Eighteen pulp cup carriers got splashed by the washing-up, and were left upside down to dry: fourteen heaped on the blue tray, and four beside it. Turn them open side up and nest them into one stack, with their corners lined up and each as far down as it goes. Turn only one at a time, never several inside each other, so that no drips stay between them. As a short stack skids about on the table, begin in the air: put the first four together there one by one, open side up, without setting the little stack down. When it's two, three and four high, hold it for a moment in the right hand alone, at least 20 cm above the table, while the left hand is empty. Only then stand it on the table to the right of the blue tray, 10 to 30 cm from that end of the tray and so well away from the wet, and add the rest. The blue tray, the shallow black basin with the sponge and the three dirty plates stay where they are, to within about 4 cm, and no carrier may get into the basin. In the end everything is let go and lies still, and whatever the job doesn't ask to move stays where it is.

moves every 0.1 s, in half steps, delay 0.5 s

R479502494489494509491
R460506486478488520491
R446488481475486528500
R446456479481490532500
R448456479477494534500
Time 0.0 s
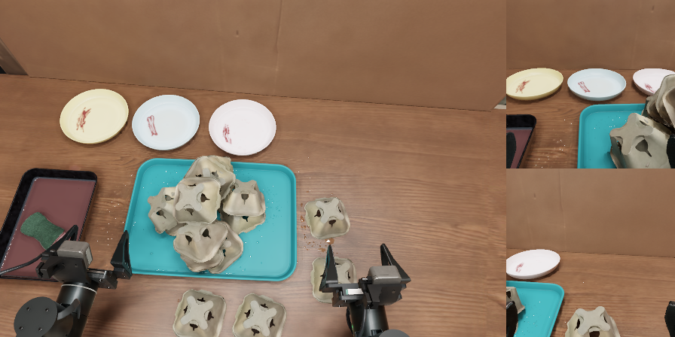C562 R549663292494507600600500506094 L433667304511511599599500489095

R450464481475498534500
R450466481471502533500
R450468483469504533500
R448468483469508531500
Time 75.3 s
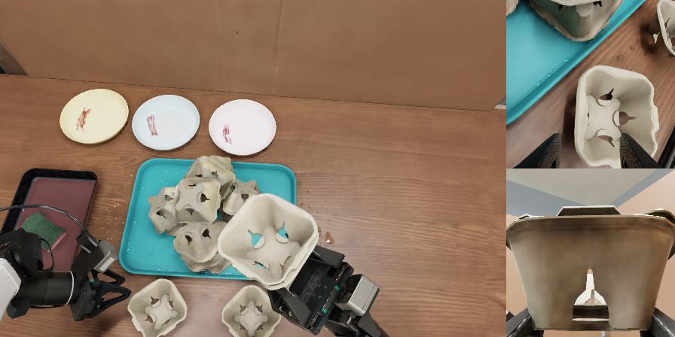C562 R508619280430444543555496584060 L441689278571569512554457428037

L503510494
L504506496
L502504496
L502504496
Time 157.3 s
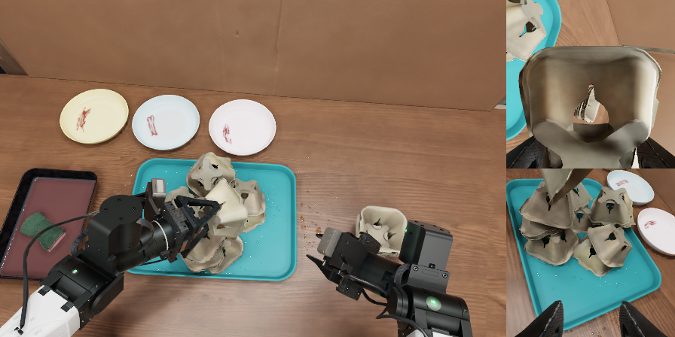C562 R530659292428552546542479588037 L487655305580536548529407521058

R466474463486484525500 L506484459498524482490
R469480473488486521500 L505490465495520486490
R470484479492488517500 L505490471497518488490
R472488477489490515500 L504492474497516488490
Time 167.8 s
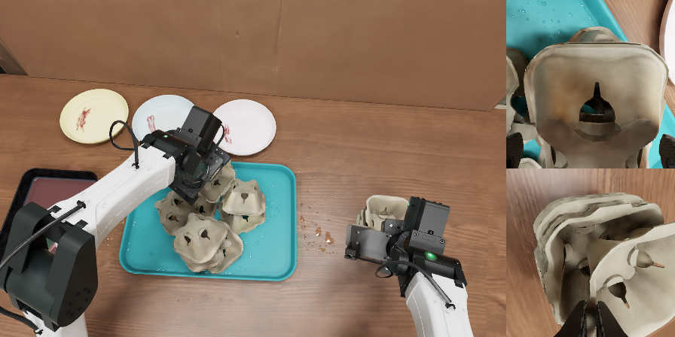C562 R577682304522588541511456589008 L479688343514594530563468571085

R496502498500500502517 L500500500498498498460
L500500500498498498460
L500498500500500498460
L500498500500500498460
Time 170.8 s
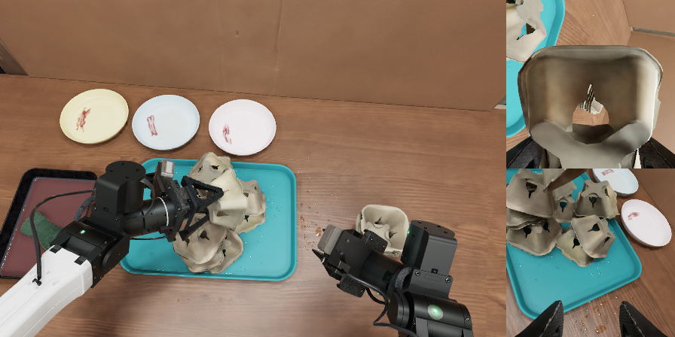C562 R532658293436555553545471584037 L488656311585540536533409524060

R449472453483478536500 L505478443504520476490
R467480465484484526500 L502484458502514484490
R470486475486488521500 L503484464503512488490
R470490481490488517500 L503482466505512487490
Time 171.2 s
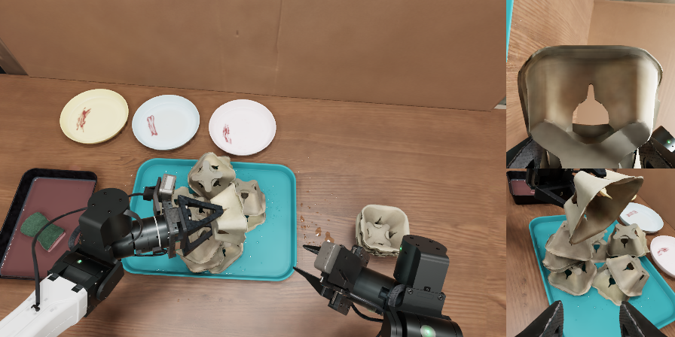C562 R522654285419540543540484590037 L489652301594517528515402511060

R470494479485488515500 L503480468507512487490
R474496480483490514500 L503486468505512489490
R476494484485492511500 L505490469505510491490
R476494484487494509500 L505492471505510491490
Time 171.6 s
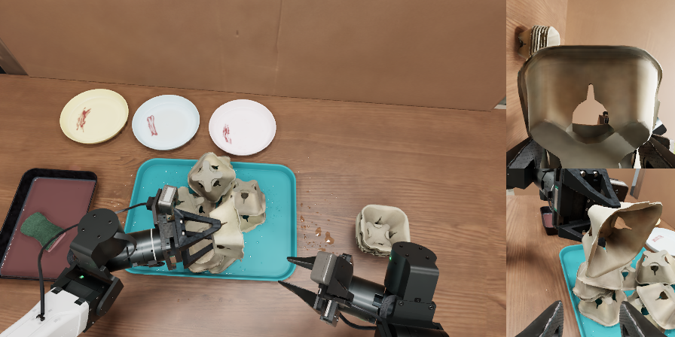C562 R516651281411529535534492594037 L489651296597508522506401509060

R479496486489494509500 L504494476503510492490
R481498488489494509500 L502496478501508494490
R489500493488498505500 L502498482502508496490
R493502495488498503500 L502496484502506496490
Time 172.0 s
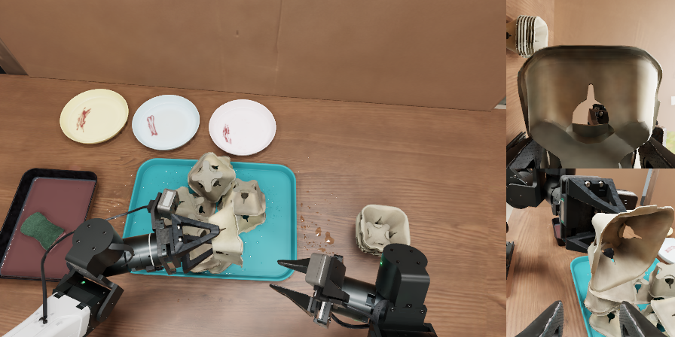C562 R512651279408525529529496596037 L489649293598501519500400506060

R496500496492500503500 L503496488
R495500494 L503496488
R495500494 L501496488
R496498496 L501494488506504499490
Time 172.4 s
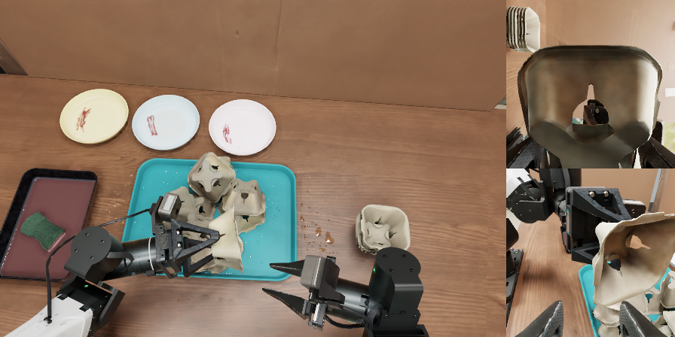C562 R509650278406522526526499596037 L489648291599497516497400505060

L501494490
L499494494
L500494496
L500496498
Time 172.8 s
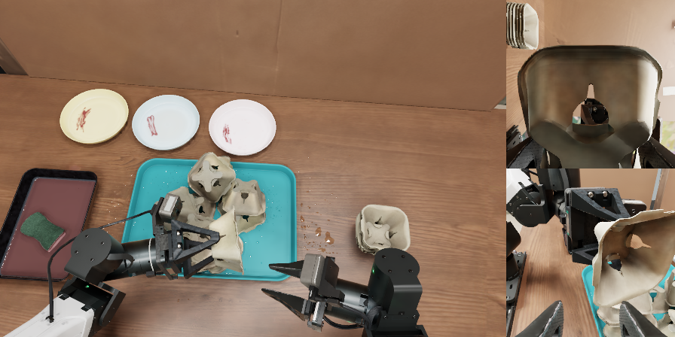C562 R509650277406522526527502596037 L489648290599497515496400506060

hold
hold
hold
hold
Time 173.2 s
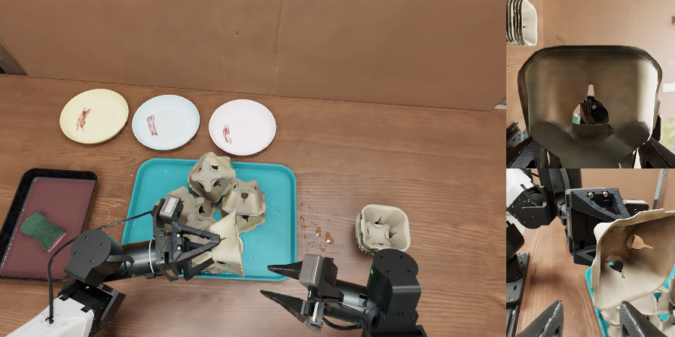C562 R509650277406522525526504596037 L489648289599497514496400505060

R477504510502498500500
R452508521502498502500
R450520521492500503500
R460534526478508502500
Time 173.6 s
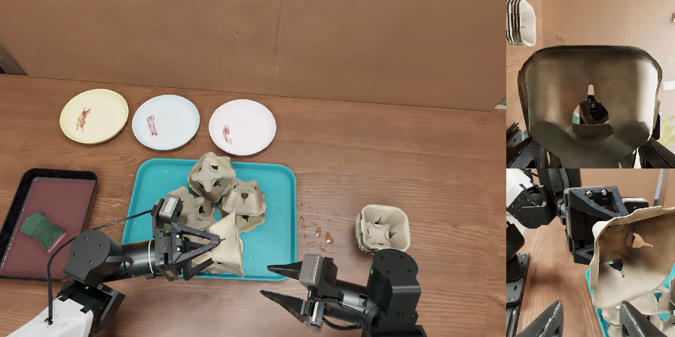C562 R509650277406522525526504596037 L489647289599496514496400503060

R474530525480510500500
R480522520484510498500
R491518515488508497500
R497512510494508499500
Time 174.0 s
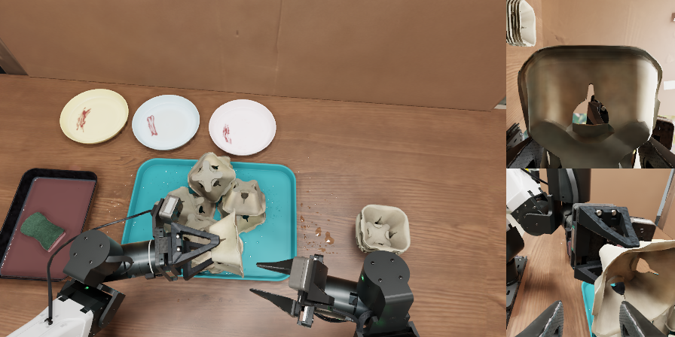C562 R502648278404518521520494598037 L489647289599496514496400503060

R501508508496506498500
R502508504
R502508504496502498462
R502508502496502500462
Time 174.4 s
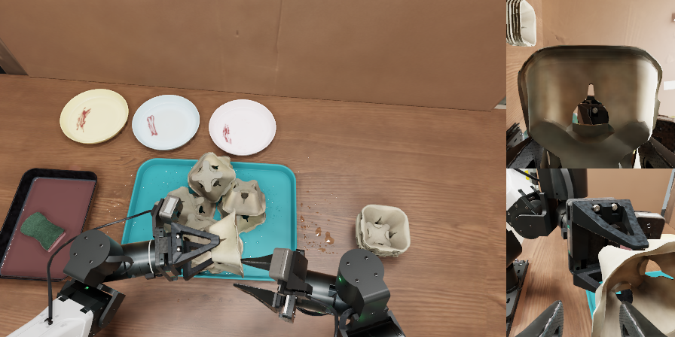C562 R497651280404520522523501597037 L489648289599496514496400503060

R502508502498502500488
R502508500498500498492
R502506500500500498492
R500506500500500498492
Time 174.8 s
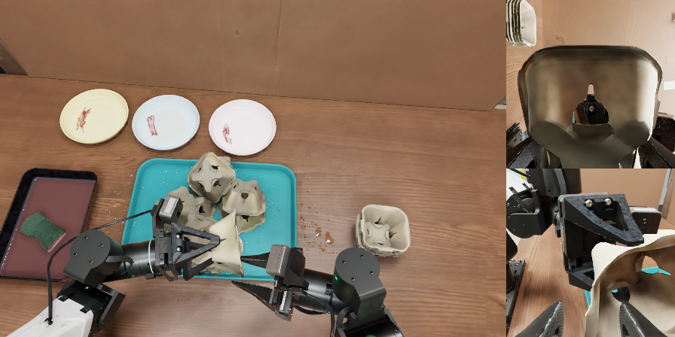C562 R497651281405520523524502597012 L489648289599496514496400503060

R500506500
R500506500
R500506500 L478500500496496500527
R500504500 L458502498494494501527
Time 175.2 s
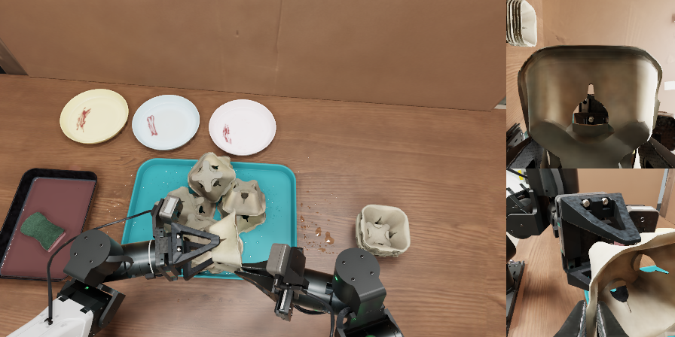C562 R497652281405520524525503597008 L489648289599497514496400503060

R525504506505508493492 L453510516486484503522
R549498513513516489492 L461528536475476510500
R568492522522524482492 L471538553469468515500
R573484525532526475492 L476526567478462518500
R571476530537524468492 L479510580488460521500
R574468535543526464492 L480506586492460525500
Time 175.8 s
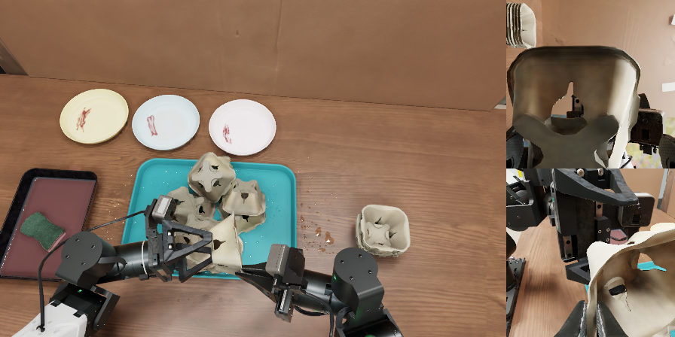C562 R498655281406524524526506596008 L485647289598497518496400505086

R576468537542524458492 L480508586493462531500
R578472537538524454492 L482516586491462535500
R580474539536520450492 L482516584493464537500
R582476541531520447492 L484518582494468539500
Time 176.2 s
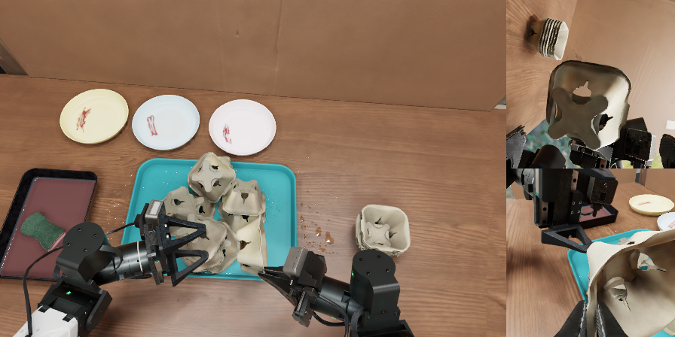C562 R511660282414536537541502591008 L483655296595514529505404529086

R582478539527516445492 L481520580492472543500
R584482540521516444492 L481522578492474545500
R586486540517514442492 L483520576494478547500
R588486538515514442492 L483520574495480549500
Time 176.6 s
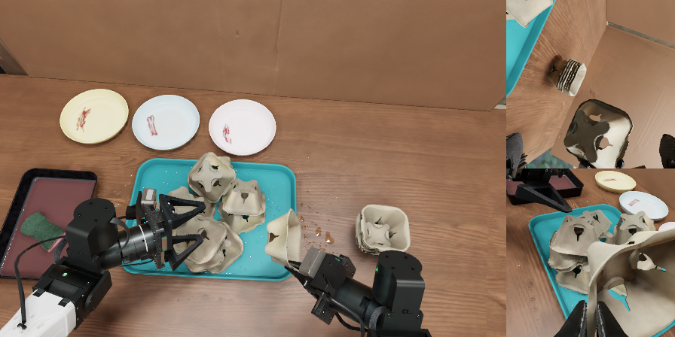C562 R523661285429548552551484584008 L481659307585533542515410541086

R590486538511510441492 L481522574495482551500
R592488536505510441492 L481522572495484551500
R592488538501508442492 L478524570495486553500
R594488535499506442492 L480526568495490553500
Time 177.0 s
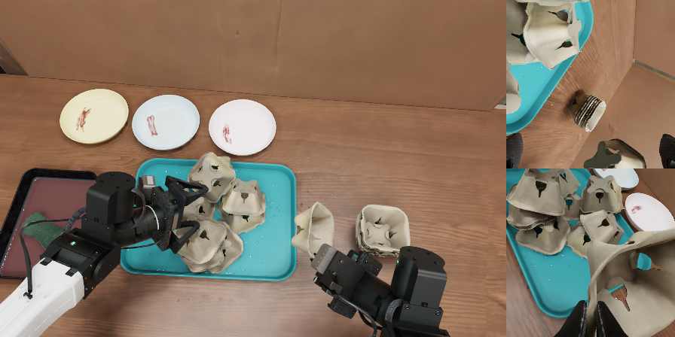C562 R535662289449562560551466579008 L480663317570555546528420553086

R594486533497504442492 L480526568495492553500
R596486533493502442492 L480528566495494555500
R596486533489502443492 L484542564497496551500
R596488533487500445492 L488554561498498546500
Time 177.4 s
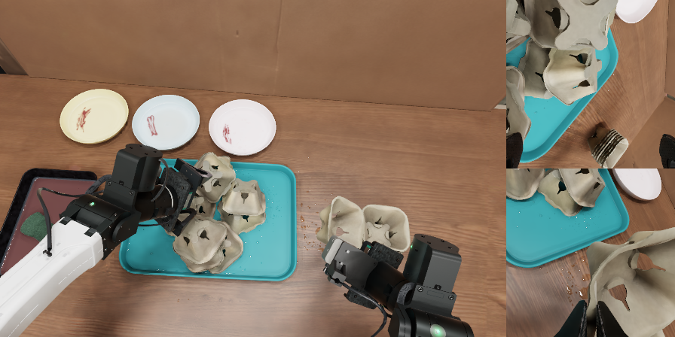C562 R548664293470575559543456579008 L479668326551575543543435563086

R591490530485498447492 L486544542499498534500
R583490526486498453492 L484526526500500522500
R570488524488498461492 L485506515503500514500
R554490519493500471492 L491500515503500510500
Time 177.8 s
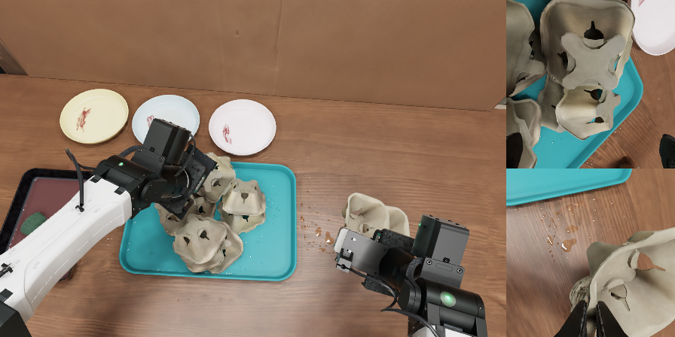C562 R560666297491586551530454583008 L479673334530587539555451567086

R542494518498500478492 L491506511503500508500
R534494517501502484492 L493506511501500508500
R528494519503502486492 L495508509
R524496518503502488492 L497506506
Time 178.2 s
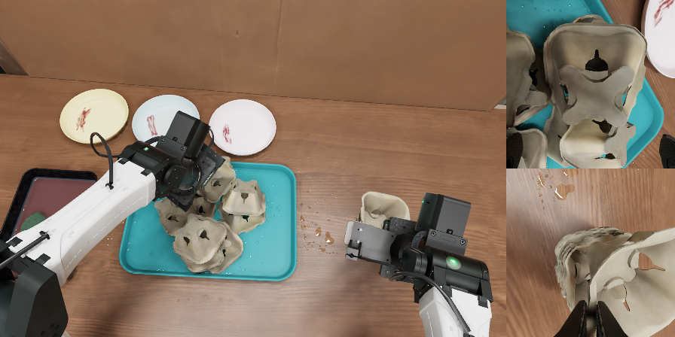C562 R570669300508591540517460590008 L478678338520591538560459568086

R522498516503502490492 L496504502
R519502514501502492492
R517506512501502492492
R515504511501504494492
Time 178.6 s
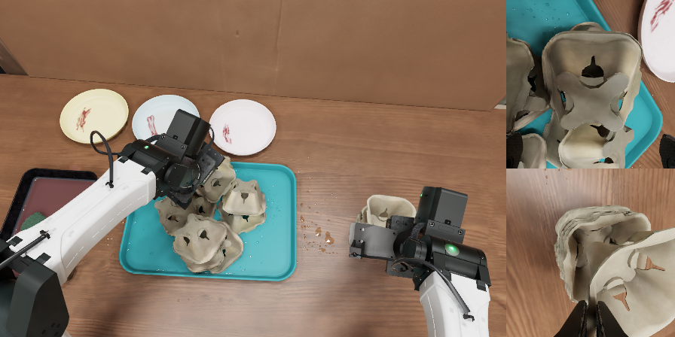C562 R574671300515592535513463592008 L477678339517591538561460568086

R513500509501504494492
R511496507504504496492
R509494509504504498492
R509494509504504498492
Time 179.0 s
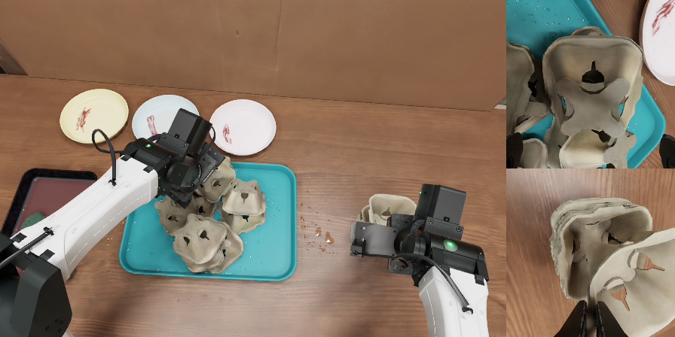C562 R575672302518592534511463592008 L477679339516591538562460568086

R509494509504504498492
R507494507
R505494506
R502494504
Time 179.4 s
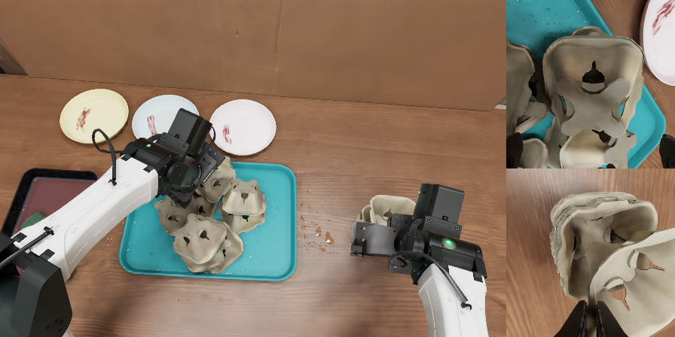C562 R576673301519592533511464593008 L477679339516591538562461568086

R502494504
R500494504
R500494504
R500494504
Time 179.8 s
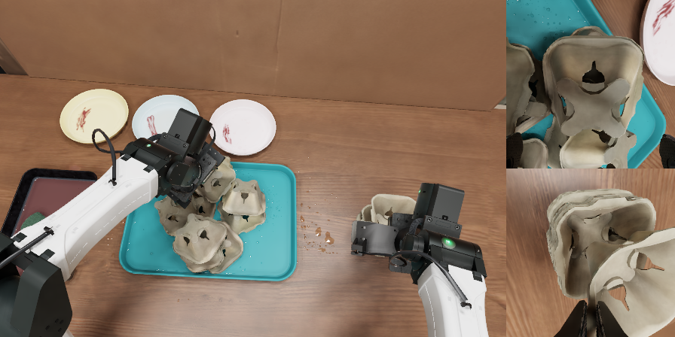C562 R577672302520592534511464592008 L477679339516591538562461568086

R502494504
R502494504
R500494504
R500496504
R500496504
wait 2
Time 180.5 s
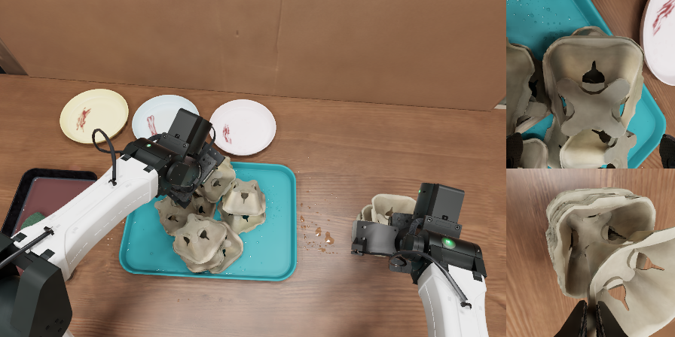C562 R577672302520592534511463592008 L477679339516591538562461568086

hold
hold
R496526498506498499493 L507526511502500496500
R492550499512498501493 L512552523503500494500
R488570481 L512564521
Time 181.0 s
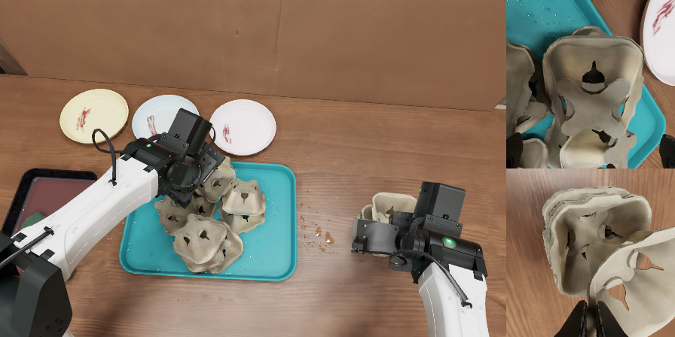C562 R577672303521592535511463592008 L477679339516591538562461568086

R485566471496500504493 L502572504494500501500
R488546479 L498558500494500503500
R490538483 L496544500
R490530481 L494530497
R490524481494500505492 L493524493
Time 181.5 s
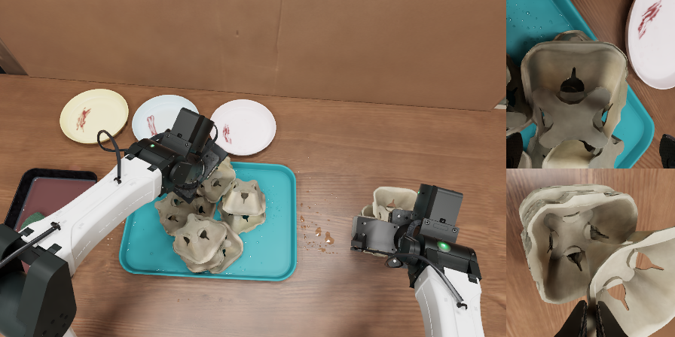C562 R577677304522589540511457590008 L480682344519589542561456566086

R490520483494500505493 L491520493
R490520483494498505492 L491518493
R490520483494498505493 L491520493
R490520483494498503493 L491518493
